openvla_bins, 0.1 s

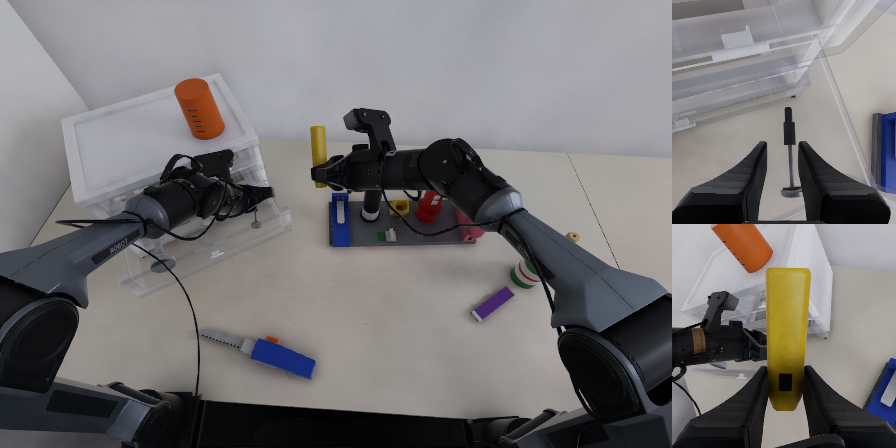R -21 -90 568, -75 -8 65, 65 -18 73, 26. L -197 -45 699, 4 1 100, 98 -21 -4, 24. Camera 709, 1 -53 -85

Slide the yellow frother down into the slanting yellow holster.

128 128 128 128 128 128 0 128 125 123 128 128 128 62
